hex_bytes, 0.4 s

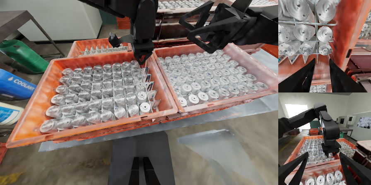R 128 90 250, -100 1 2, 2 -1 100, 84. L 6 225 297, -2 100 9, -20 -9 98, 37. Base. Camera 444, 0 87 50, 100 0 0

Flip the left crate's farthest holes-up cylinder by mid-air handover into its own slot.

84A7F781081280C7C727C7EA7E78BD8197E98279D2800800800
